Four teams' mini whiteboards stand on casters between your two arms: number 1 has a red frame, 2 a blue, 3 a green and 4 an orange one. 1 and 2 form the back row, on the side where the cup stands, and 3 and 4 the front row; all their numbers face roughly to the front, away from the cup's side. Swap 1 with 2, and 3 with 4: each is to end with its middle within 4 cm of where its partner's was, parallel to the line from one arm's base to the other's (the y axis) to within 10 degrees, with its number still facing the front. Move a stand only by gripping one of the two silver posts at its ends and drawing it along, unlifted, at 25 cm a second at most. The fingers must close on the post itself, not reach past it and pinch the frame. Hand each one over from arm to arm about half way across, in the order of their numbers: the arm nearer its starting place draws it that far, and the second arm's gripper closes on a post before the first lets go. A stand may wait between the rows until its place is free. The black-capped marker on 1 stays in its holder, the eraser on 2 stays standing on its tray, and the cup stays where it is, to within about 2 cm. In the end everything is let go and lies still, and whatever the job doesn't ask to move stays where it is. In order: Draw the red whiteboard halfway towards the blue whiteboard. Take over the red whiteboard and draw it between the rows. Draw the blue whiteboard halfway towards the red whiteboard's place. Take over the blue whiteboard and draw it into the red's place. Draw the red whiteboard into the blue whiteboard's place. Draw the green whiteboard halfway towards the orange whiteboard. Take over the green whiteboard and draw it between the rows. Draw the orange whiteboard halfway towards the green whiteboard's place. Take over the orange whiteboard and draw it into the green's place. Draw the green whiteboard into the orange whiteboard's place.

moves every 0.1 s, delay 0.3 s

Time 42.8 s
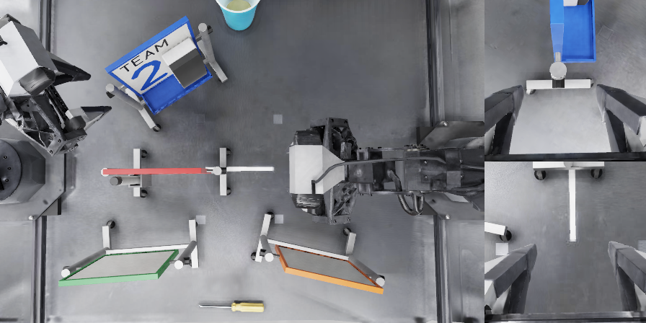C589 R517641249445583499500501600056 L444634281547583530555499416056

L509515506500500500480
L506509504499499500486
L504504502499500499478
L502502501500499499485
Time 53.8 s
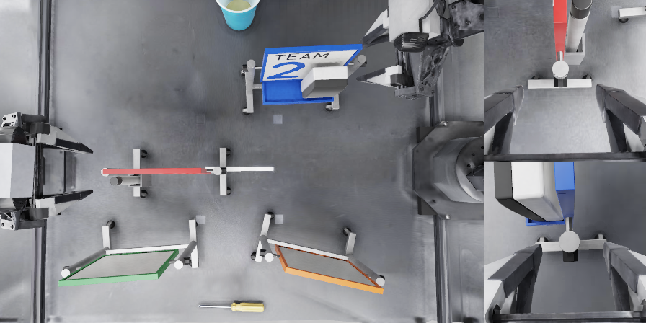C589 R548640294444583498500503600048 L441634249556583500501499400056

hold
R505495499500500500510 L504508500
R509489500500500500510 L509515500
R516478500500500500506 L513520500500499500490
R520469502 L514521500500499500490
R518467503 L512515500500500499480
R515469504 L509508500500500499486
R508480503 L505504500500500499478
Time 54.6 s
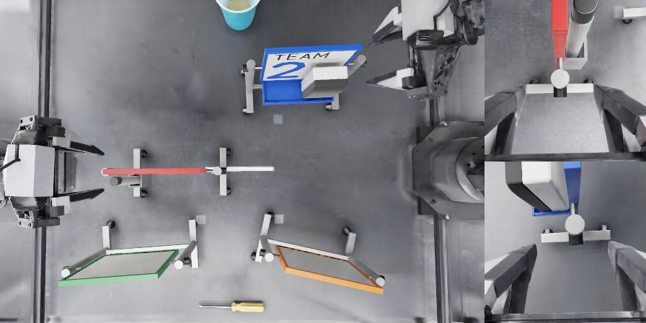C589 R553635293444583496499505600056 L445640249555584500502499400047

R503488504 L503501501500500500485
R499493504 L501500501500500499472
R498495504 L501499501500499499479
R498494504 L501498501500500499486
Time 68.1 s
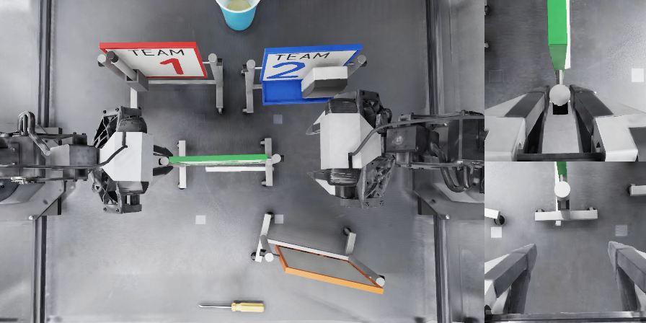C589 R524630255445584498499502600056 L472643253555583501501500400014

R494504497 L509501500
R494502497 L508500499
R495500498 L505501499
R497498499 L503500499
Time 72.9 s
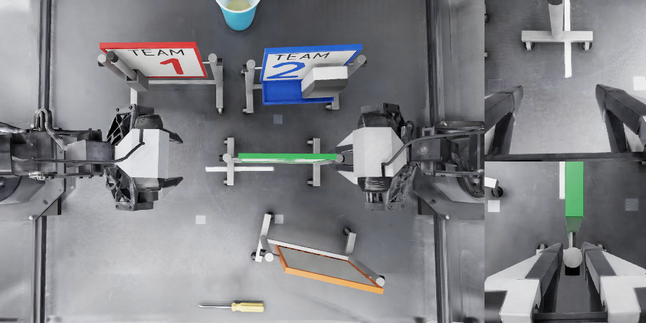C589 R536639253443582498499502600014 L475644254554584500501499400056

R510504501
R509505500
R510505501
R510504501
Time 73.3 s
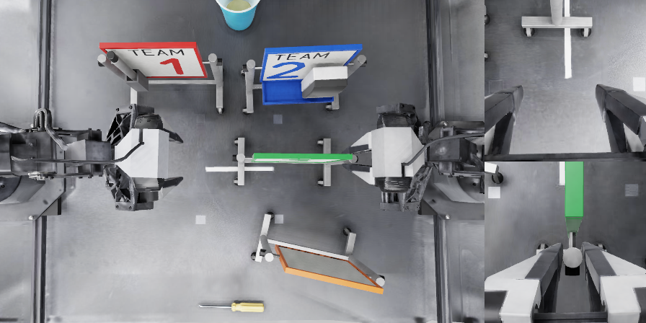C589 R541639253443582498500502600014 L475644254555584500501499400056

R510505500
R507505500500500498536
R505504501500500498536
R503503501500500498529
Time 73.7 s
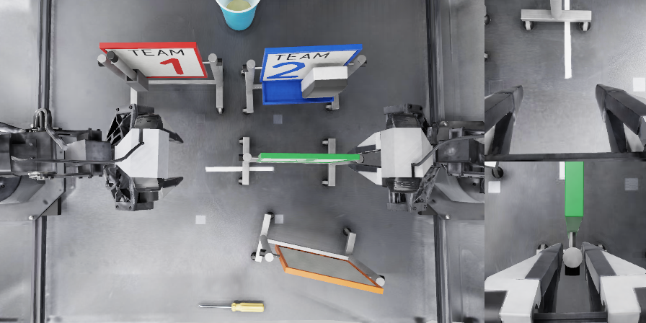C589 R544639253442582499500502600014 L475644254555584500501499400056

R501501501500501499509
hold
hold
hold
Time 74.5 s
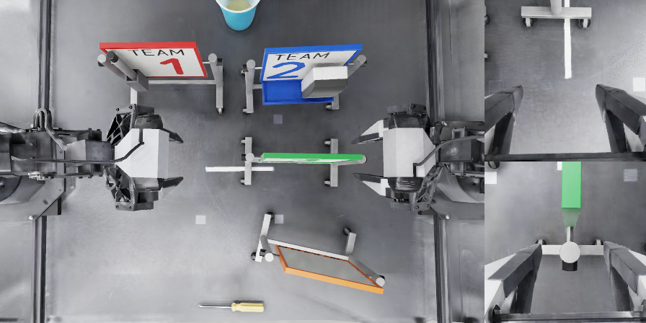C589 R546640254444583499500501600048 L475644254555584500501499400056

R514454492504502506500
R514455484503502505500
R513464479502501502500
R510477476501502500500
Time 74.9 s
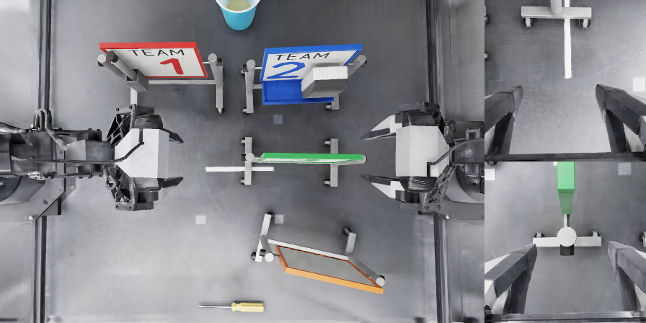C589 R549635254444583502503500600056 L475644254555584500501499400056

R508484474501502500500
R505490469501501499500
R503493467501501499500
R502497463501501499500
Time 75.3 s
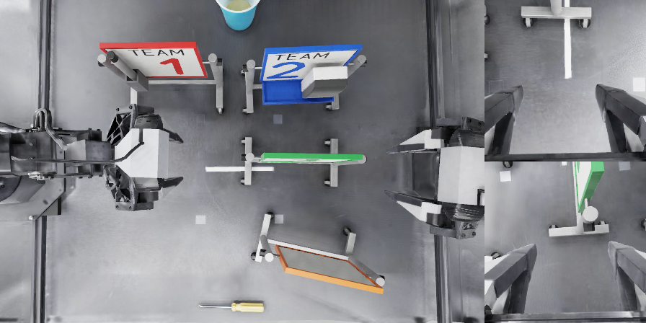C589 R554626247443582506509499600056 L475644254555584500501499400056

R502497460500501500500
R501497470
R502497469
R502497466500501502500
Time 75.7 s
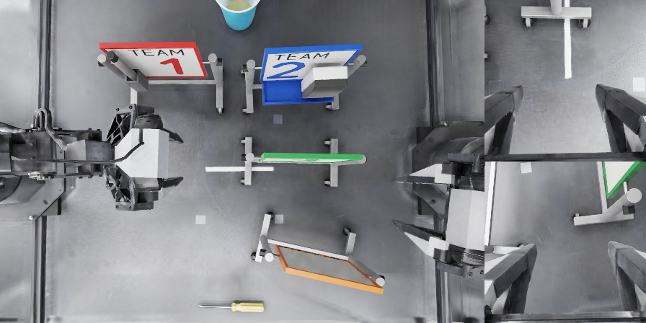C589 R556626235446584507513500599056 L475644254555584500501499400056

R504497460
R503498460500500501500
R501498464500502501500
R500498468
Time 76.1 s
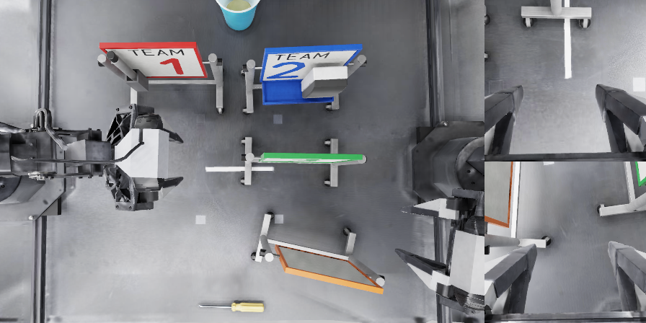C589 R558627224446584508515500599056 L475644254555584500501499400056

R500497474499501502500
R499496478
R497498484499501503500
R495500488500502503500
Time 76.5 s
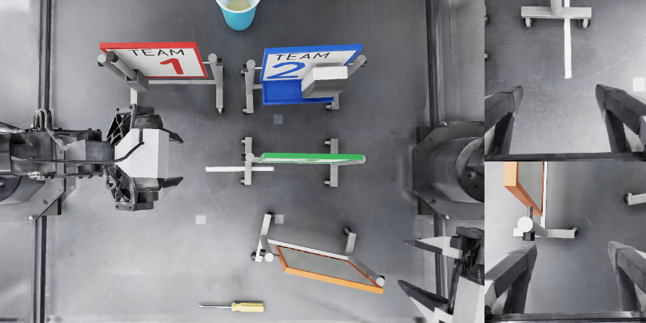C589 R560629213447584510517500599056 L475644254555584500501499400056

R495500490501502503500
R495499491501501503500
R495498491500501503500
R495498491500501503500
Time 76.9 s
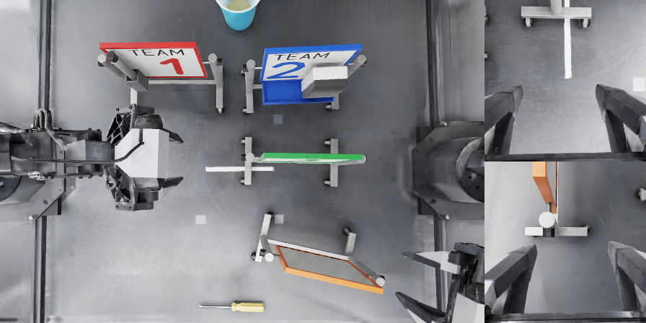C589 R559630208446584511520500598056 L475644254555584500501499400056

R495498491500500503500
R497496493
R498494494
R498493495499499503500
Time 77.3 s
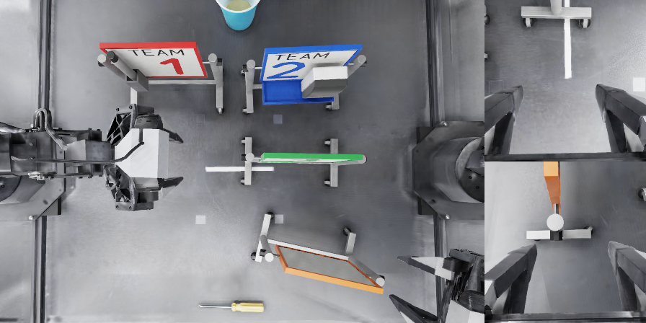C589 R558633206446583515523498597056 L475644254555584500501499400056

R497492496
R498493497
R498493497
R498494497
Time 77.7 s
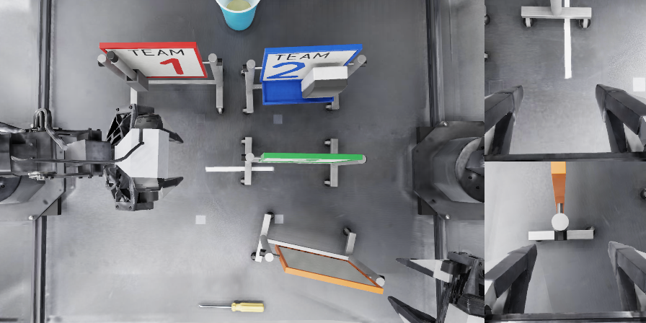C589 R558633206446583515523498597056 L475644254555584500501499400056

R499495498
R500497500
hold
hold
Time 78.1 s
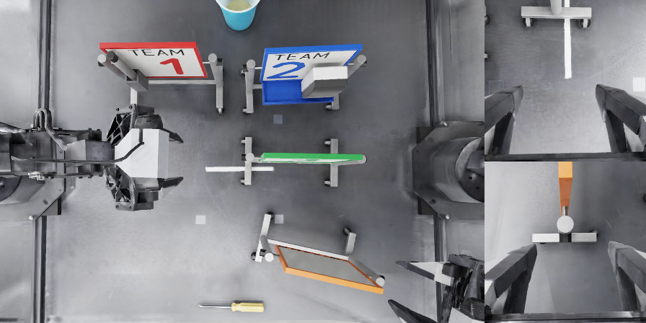C589 R558632205444582514522499598056 L475644254555584500501499400056

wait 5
R496508500
R492516499
R488522501500500499490
R486526505501501499490
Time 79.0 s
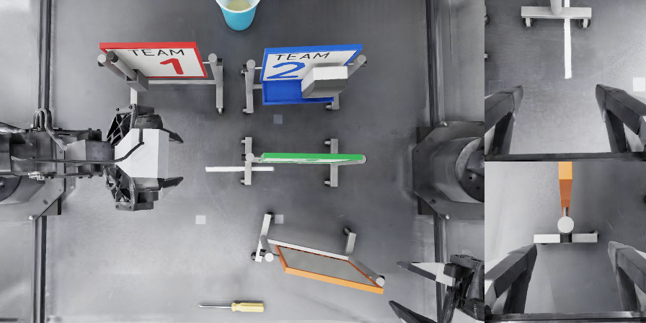C589 R558631205443581513522500598056 L475644254555584500501499400056

R489521506502501499480
R492516506502501499486
R496511506502501499478
R498509507502501499484
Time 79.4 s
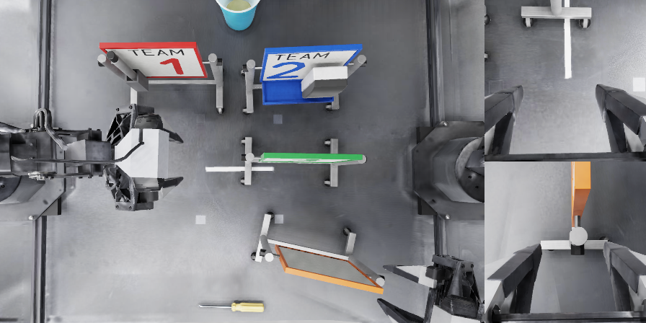C589 R554636203443581511521501598045 L475644254555584500501499400056

R499507507502501499472
R500506506501501499479
R500506506502501499488
R500506506502501499488
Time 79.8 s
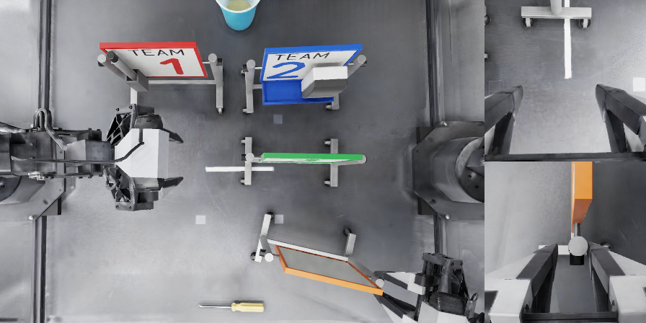C589 R553638203443581511521501598014 L475644254555584500501499400056

R497506506502500499488 L499497495
R494505506 L498495489499501501500
R485505507501498499490 L495488477499502502500
R479505508501497498490 L493481468499502503500
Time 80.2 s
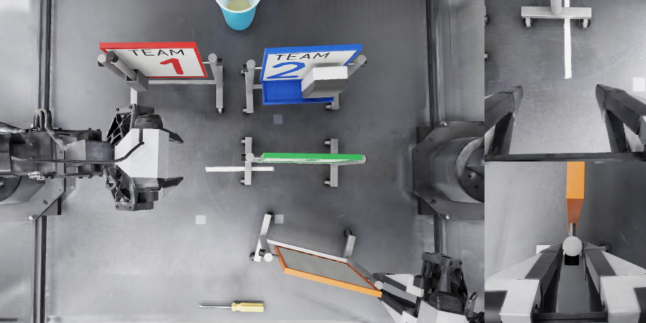C589 R552638204443581511521501598014 L475644254555584500501499400056

R483505507502498498490 L494483473499502502500
R479505506501498498490 L494483472500502502500
R475505504501496498490 L493483470
R477505504501496498490 L494484472501501501500
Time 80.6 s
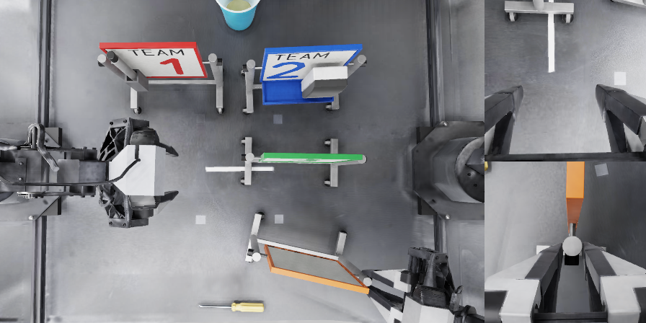C589 R546638206442581510518501598014 L473640245552586497500497400056

R476506504501496498490 L494484468501502501500
R474506504501495498490 L494483467
R477506504501496498490 L495485471501501501500
R476506505501496498490 L494488468
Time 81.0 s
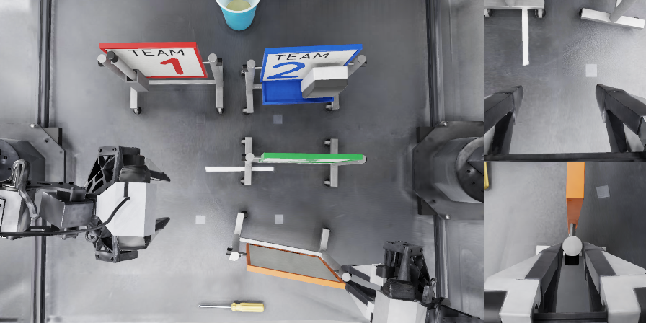C589 R539638207442581507514501599014 L471636237550587498501497400056

R474506505501495498490 L495491467
R476506504501496498490 L496494469
R479506504501497498490 L498499472502501499500
R482506504501497497490 L500502477
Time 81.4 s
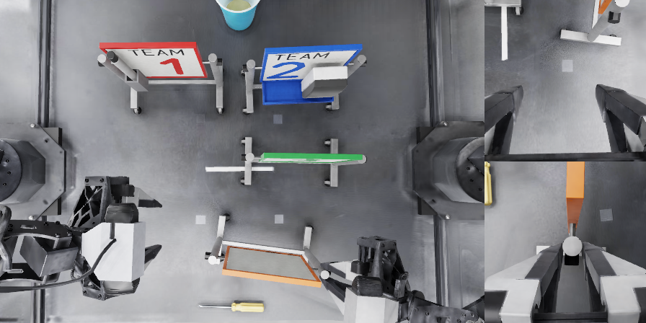C589 R530638207441581504508501600014 L469631226549587498501497400056

R483506503501497497490 L501504479502500498500
R486507503501498498490 L500504481502501498500
R490507502 L501503485502501498500
R495507502 L501502490
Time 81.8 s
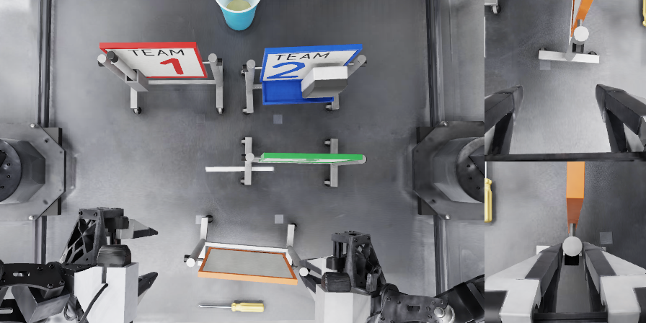C589 R522638209441581502504501600014 L468631217550587498501497400056

R496507502501498497490 L502503494501500498500
R496507501501498497490 L503505495501500497500
R495507502501498498490 L503506495501501497500
R495507502 L501510495
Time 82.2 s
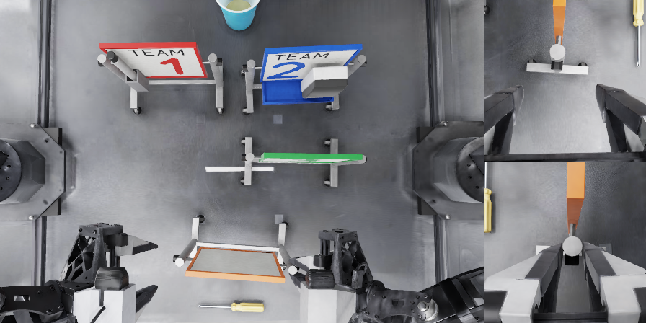C589 R518638209441581501503501600014 L468632212551586499501498400056

R495507502 L501512496502501499500
R497507502 L500511497
R499507502501499497490 L499508499
R500507502501499497490 L498506500
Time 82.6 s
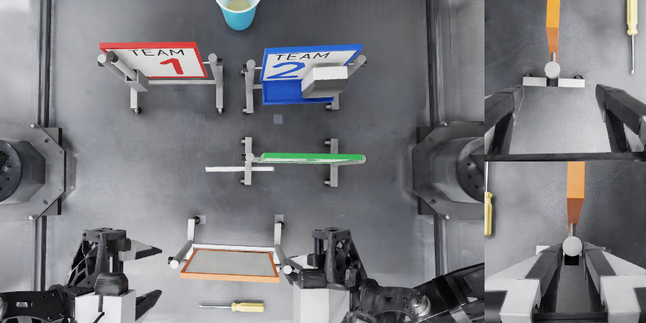C589 R516638209441581500501501600014 L470632210555584498501498400056

R501507502 L497506500
R501507502 L497506500
R502507501 L498506501
R502507501 L499504501
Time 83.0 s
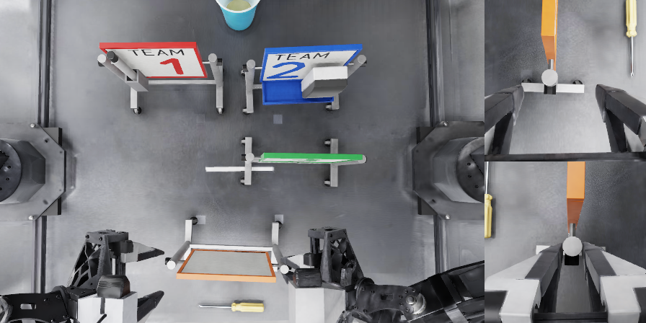C589 R515638209441581499500501600014 L470633210556583499501498400056

R502507501 L499502501
R502507501
R502507501
R502507501
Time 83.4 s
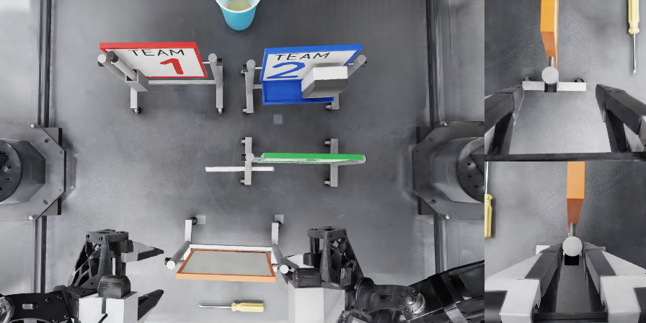C589 R515638209442581499500501600014 L469634210555583499500499400056

R502507501
R502507501 L503508502500501500500
R502507501 L507515504500502499500
R502507501 L511521506500503499489
R502507501 L514522508500502500489
R502507501 L512516507500501500481
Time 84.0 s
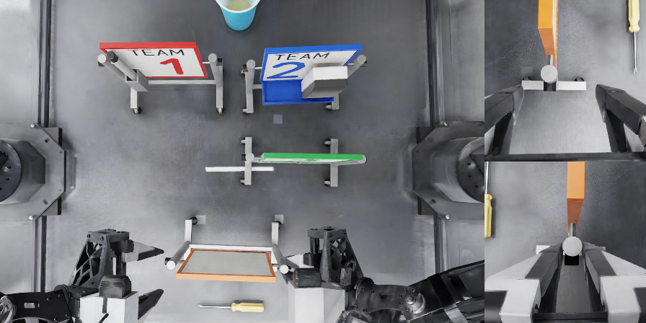C589 R515638209442581499500501600014 L469636209555583499499499400056

R502507501 L509510504500500500487
R502507501 L505505502500500500478
R502507501 L503503502501500500484
R502507501 L502501503500500500472
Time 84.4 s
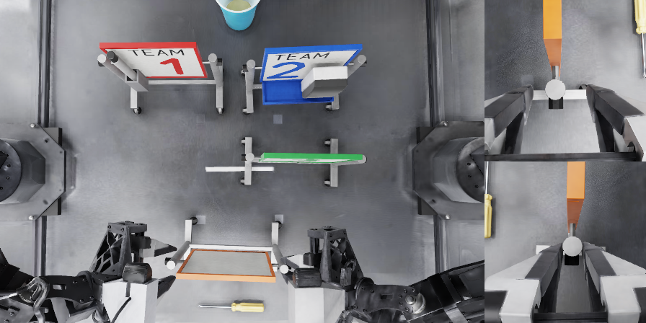C589 R515638209442581499500501600014 L473642211555583497497499400038

R502507501 L502500503500499500479
R502507502 L502500502500499500487
R502507502 L501500501500500500486
R502507502 L501501501500500500486
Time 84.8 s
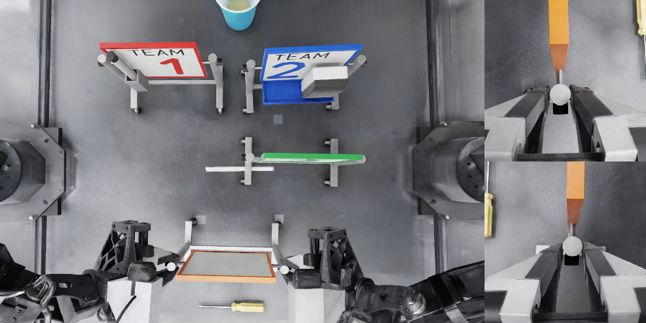C589 R515638209442581499500501600014 L474643211555583497496499400014

R501507502
R501507502 L501500501
R501507502
R501507502501500498522
R501507502501501498522 L500501502
R506499501500501498540 L497501501
R510487500500500500526 L494500501
R517475502499500502514 L487500500
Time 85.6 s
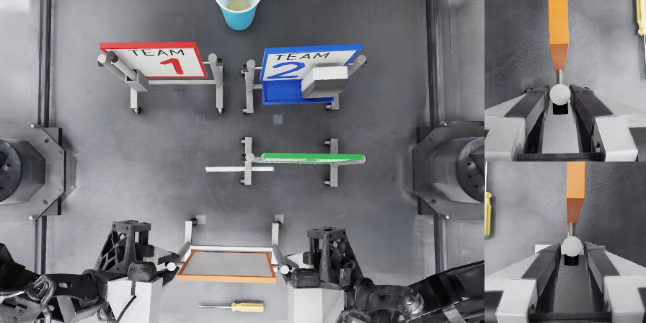C589 R515640210443582500500499600032 L474643211556583497496499400014

R522465504498499503500 L481500499
R524465503498499502500 L478501498
R525467509 L475500497500500501490
R526470514 L473500496
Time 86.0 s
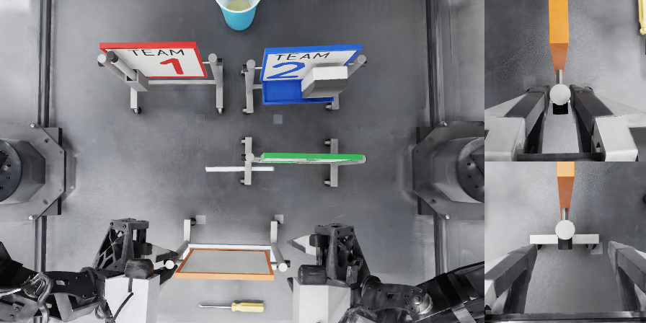C589 R520635212443582502502499600056 L472643212556583498497499400014

R526470518499498500500 L472500496
R518480514 L480500496
R517484518 L480500497500500500490
R519486524499499499500 L477501497
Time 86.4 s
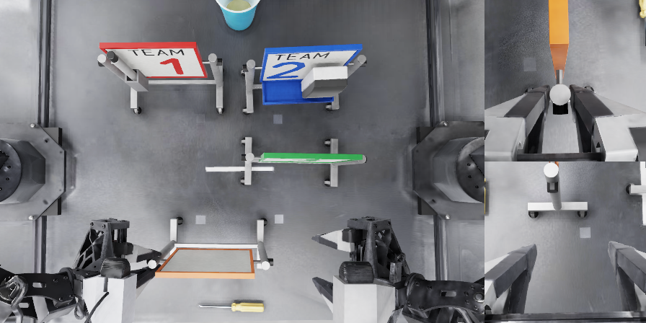C589 R528624216443582501500499600056 L464643212555583498498499400014

R522482530 L473500497
R515488521 L480500498
R516492521499500499500 L480500498500500500490
R519494525 L478500498
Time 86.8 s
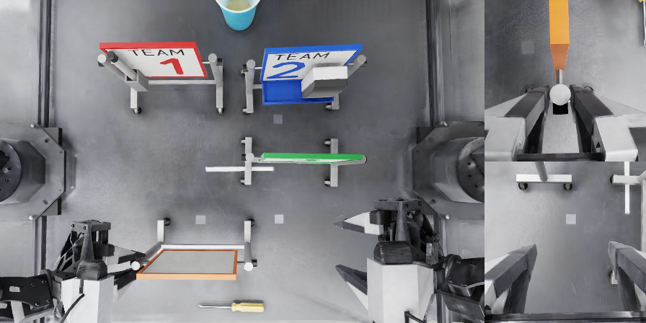C589 R533619223444583500498499600056 L459643211556583498498499400014

R522493532 L474500498
R515495523 L481499498
R516502521 L481500498501500500490
R519508523500500499500 L479500498
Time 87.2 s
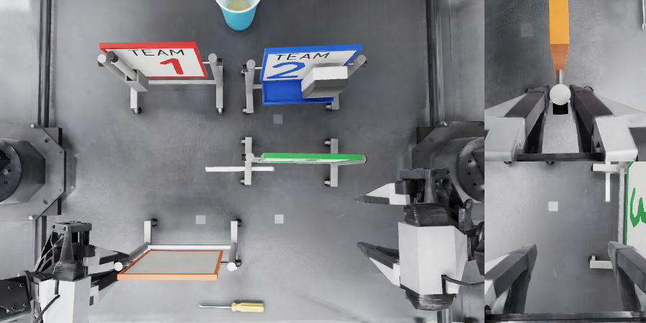C589 R540615234444583499498499600056 L451643211556583498499499400014

R522509531500502500500 L475499497
R515507522 L481500498
R510515516 L482499499500500500490
R507522511499501500500 L483499500
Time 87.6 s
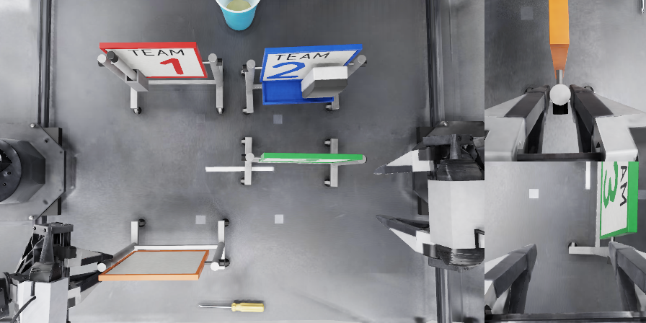C589 R546616242444583500498499600056 L445643211555583499500499400014

R506525513 L482500499
R505522511498502500500 L484500499
R503517509 L487500499
R500514506 L490500499
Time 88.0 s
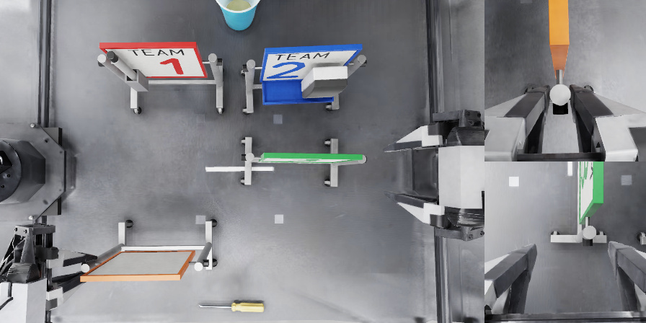C589 R551621249444583502500498600056 L439643210555583499500499400014

R499512503 L492499499
R498511502 L493499499
R498510501 L494499499
R497509501 L495500500
